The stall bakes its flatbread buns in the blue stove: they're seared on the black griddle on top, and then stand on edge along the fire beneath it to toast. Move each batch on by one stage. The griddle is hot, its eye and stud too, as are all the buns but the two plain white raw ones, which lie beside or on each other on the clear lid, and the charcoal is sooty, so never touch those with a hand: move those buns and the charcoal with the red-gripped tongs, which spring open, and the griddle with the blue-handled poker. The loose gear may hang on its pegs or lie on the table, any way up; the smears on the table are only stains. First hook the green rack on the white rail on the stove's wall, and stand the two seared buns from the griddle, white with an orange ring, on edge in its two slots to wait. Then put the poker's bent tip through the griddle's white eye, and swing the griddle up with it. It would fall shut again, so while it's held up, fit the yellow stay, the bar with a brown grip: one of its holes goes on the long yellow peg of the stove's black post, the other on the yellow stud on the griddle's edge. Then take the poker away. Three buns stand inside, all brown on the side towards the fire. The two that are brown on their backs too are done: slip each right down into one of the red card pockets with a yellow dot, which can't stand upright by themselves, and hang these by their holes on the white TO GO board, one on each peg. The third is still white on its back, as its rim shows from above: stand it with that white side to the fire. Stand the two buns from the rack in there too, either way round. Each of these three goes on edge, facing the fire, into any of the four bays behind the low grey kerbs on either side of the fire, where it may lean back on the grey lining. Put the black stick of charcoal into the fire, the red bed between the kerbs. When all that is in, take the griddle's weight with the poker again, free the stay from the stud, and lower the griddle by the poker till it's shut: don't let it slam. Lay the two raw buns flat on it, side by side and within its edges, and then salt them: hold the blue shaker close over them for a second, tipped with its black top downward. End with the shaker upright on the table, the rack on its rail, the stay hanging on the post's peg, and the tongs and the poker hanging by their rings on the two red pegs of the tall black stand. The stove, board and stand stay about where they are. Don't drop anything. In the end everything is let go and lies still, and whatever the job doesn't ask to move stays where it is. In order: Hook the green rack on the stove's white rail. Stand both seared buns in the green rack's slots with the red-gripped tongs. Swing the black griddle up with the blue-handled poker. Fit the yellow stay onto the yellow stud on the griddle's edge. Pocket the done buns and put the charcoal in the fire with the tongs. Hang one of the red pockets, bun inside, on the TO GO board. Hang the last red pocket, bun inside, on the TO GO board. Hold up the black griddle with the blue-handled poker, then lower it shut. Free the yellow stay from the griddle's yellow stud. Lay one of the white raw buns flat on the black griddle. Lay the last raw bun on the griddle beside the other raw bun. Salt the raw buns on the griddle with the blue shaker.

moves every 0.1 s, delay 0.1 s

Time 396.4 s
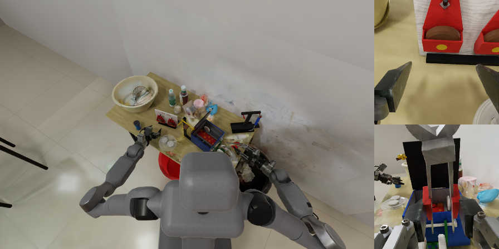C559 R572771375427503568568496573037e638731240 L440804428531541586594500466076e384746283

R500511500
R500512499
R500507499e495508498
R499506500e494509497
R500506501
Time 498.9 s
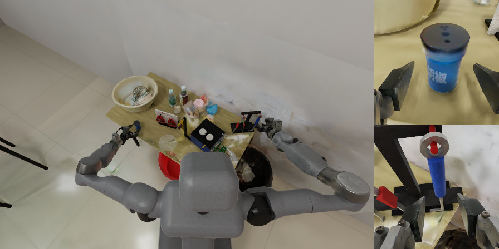C559 R621778415495569572600500508041e650685282 L400813435542537583589500455070e380716314

L504503507
L503502504
L502501502e500505497
Le499504496
hold
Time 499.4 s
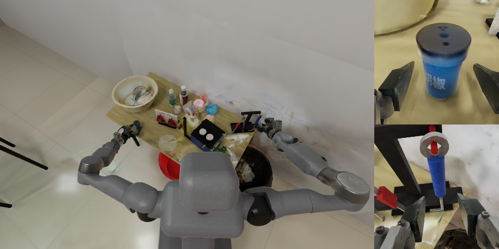C559 R621778415495569572600500508041e650685282 L402815437542537583589500455070e381718315

hold
hold
hold
L500499500500500501462
L500499500500500501462
L501499500500501500472
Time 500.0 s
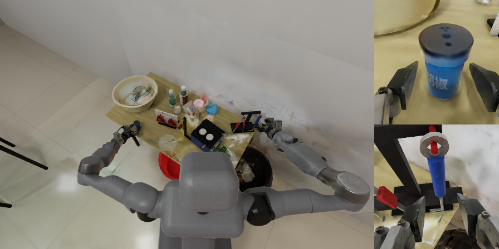C559 R621778415495569572600500508041e650685282 L401814437541537583590500456054e381718314

L502501499500501499488
L501500500500500500488
L502501501500500500488
L502496500
L502490500
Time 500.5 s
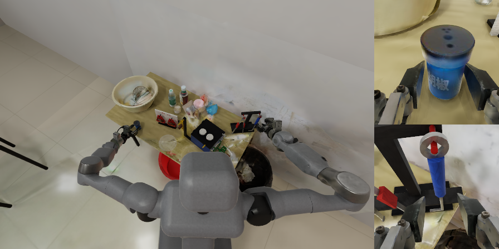C559 R621778415495569572600500508041e650685282 L401814437541537583589500455046e380718314

L505481499505502505490
L509474498509503511490
L517473493510504513490
L523471492511505513490e490490477
L527472490511506512490e491493476
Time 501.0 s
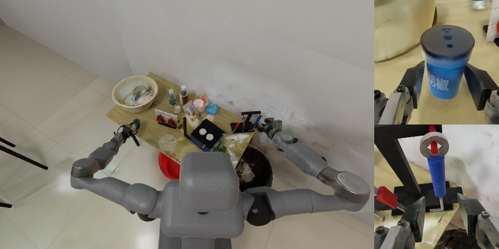C559 R621778415495569572600500508041e650685282 L403804435539534586586521453046e377712308

L526471490511505512490
L528472489511505513490
L530472488511505513490
L531473487511505513490
L531473486511505513490
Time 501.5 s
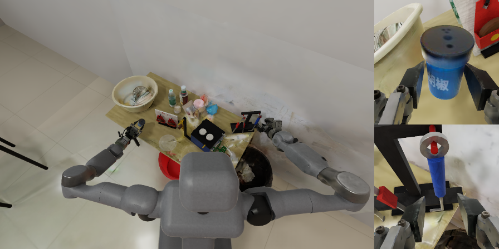C559 R621778415495569572600500508041e650685282 L415791429538527589572552453046e373708298

L531474486511505513490
L532474486511505513490
L532474485511505513490
L533474485510505514490
L533474485510505514490
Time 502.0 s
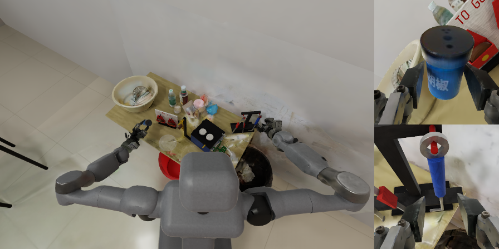C559 R621778415495569572600500508041e650685282 L428779422539519590550577462046e372705291

L534472485511506513490
L534473485511506513490
L534474485511505514490
L535474486511505514490
L536474486511506513490
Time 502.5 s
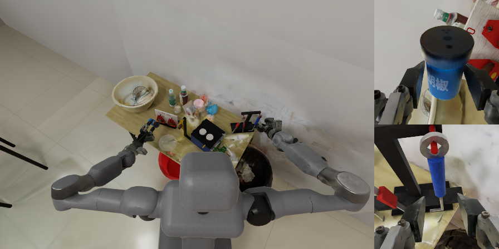C559 R621778415495569572600500508041e650685282 L443767415543513589523594475046e371703287

L536474487511506513490
L536474488511505514490
L536476490510505513490
L536477490509505512490e500505501
L526484494506504508490e500506501
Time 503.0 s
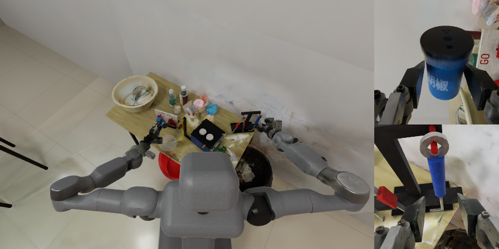C559 R621778415495569572600500508041e650685282 L460755409548507587496600493046e371703286

L527486494506504507490
L531486495508504511490
L529486494507505508490
L528486497507505508490
L531488499508504511490
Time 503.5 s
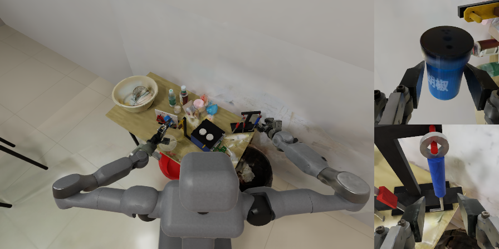C559 R621778415495569572600500508041e650685282 L472749406553505585479598507046e371705290

L530487498507504508490
L530490499507504508490
L534492502508504511490
L532493501506504509490
L531496502507504509490e507513521
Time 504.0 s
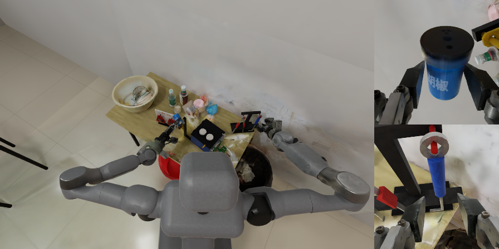C559 R621778415495569572600500508041e650685282 L487745406557504582463590521046e373708299

L534499504509505511490e509517525
L527500503506504508490
L525504505506503509490
L530508506509504512490
L525507504506504508490
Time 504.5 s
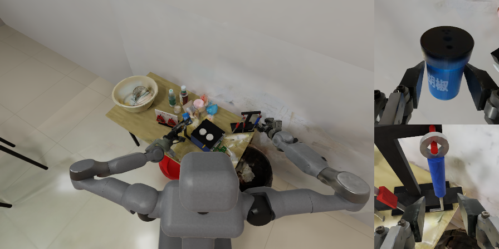C559 R621778415495569572600500508041e650685282 L501746408562504579449578536046e378713310

L521512506505503508490e510516515
L526517507508504512490e513520518
L522515505506504508490
L518517506506504508490
L521524507507504510490
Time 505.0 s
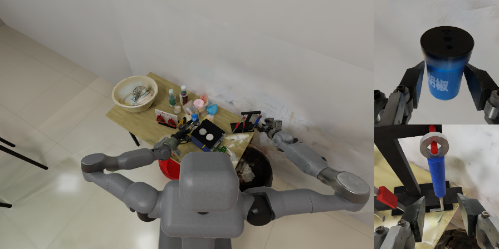C559 R621778415495569572600500508041e650685282 L513752410566505575440563549046e384720320

L521524506506503509490e514518514
L517523506506503509490e512518510
L514521506505503508490
L513518506505503507490
L511516504504502506490
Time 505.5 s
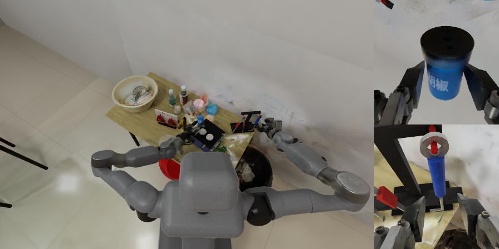C559 R621778415495569572600500508041e650685282 L522763413570507571435547560046e390727327

L508511502502501504490e506510502
L506508501502502503490e504510499
L505507502502501502490
L505507502502501503490
L506506500502502503490
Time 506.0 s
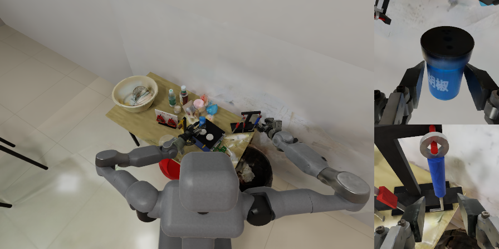C559 R621778415495569572600500508041e650685282 L525768414571509570433539563046e393730329

L504507501502501502490
L505507501502501502490
L505507500502502503490
L503505500e502507498
L502501500e501506497
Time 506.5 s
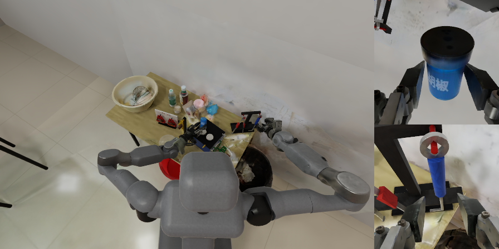C559 R621778415495569572600500508041e650685282 L526772415572510569433534566046e395731330

L502499499
L502498499
L502498499
L502498499
L501498499
L501499500
hold
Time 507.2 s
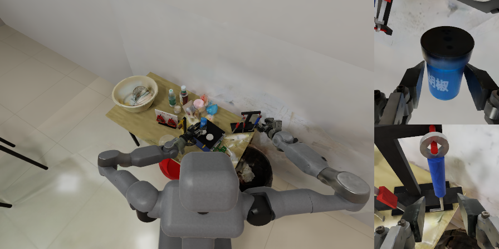C559 R621778415495569572600500508041e650685282 L527772415572510568433534566046e395732329

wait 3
L509500493
L516500487
L520500482
L517501483
L514500486e505512498
L511501489e504511497
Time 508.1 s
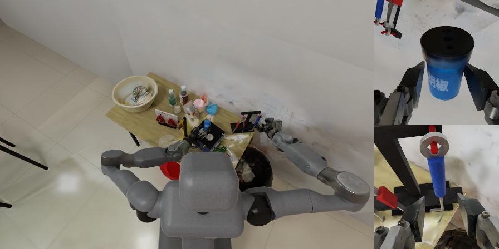C559 R621778415495569572600500508041e650685282 L533772409572509568433533566046e397735331

L507500493
L507500494
L507499493
L507500493
L506501493
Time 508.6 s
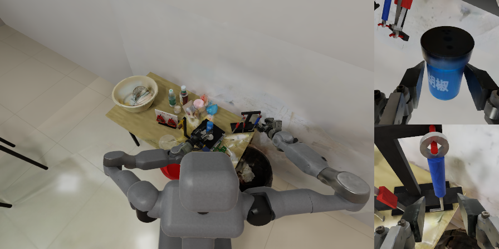C559 R621778415495569572600500508041e650685282 L537772406572509568433533566046e399738331

L506502493
L505501494
L503501496
L501501498
hold
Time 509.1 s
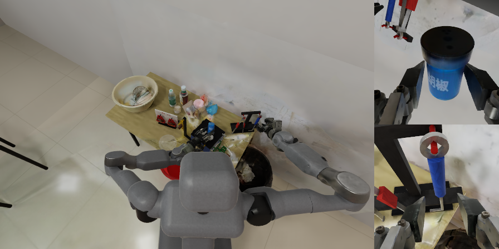C559 R621778415495569572600500508041e650685282 L539772404572509568433534566046e400738331

hold
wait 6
L492491500496499495490
L484483501492498491490
L470474502490497488490
L461471502489496486490
